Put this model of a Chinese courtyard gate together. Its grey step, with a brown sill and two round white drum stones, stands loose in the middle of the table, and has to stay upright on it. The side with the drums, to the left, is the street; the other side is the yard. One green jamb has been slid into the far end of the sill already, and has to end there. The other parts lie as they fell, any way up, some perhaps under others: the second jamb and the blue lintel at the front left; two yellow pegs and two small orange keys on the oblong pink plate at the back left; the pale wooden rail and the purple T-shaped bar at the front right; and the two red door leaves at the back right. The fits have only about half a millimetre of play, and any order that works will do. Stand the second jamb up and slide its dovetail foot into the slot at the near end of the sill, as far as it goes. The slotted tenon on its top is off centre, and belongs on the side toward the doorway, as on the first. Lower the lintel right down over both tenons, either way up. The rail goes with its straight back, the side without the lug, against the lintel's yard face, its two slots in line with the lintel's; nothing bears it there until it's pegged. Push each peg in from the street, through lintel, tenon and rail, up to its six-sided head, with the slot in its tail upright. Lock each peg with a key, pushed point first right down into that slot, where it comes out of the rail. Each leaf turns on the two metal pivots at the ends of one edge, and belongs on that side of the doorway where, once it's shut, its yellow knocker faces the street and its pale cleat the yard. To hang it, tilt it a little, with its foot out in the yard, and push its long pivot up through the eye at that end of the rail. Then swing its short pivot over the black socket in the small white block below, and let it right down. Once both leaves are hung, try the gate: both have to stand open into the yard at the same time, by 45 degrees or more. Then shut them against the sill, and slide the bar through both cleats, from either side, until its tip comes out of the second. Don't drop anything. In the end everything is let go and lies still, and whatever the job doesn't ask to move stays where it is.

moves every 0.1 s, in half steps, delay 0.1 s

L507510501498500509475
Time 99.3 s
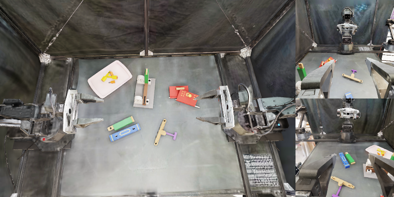C570 R545647296400509498498501600062 L462645293600498504504492400063

L516520503497500516475
L529532503494498526486
L537536505491498532500
L540544505489496538500
L537546505489496541500
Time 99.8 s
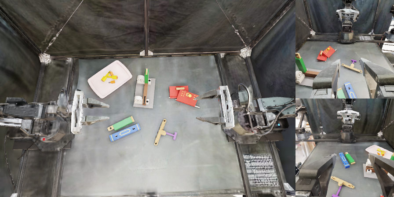C570 R545647296400509498498501600062 L467654293598520504507490401039

L535546506488496539500
L532546506488494539500
L527546505488494539500
L523546507490494539500
L518548507492492540500
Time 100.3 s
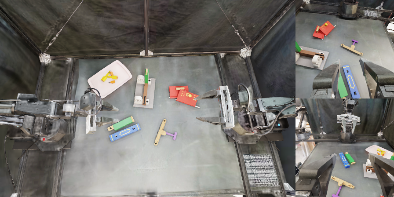C570 R545647296400509498498501600062 L472667293585552504514484402039

L516546509492492540500
L513546506493492539500
L510544503492492538500
L507542504492492538500
L505542504492492540500
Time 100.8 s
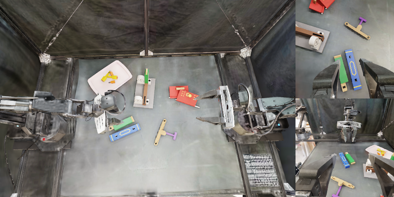C570 R545647296400509498498501600062 L473680294563577505524486404039

L502540504492490540500
L498538506493488539500
L496534505495488537500
L493534505495488537500
L492530504495490537500
